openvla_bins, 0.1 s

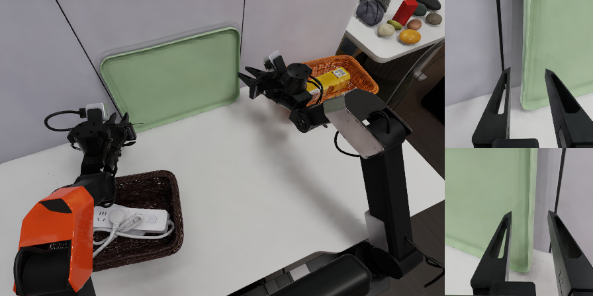R 66 -230 758, -71 -56 42, 70 -57 43, 32. L -288 -91 708, -5 -70 72, 100 -9 -1, 31. Camera 666, 0 -51 -86

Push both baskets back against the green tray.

135 130 126 118 128 137 86 129 135 120 125 132 118 88
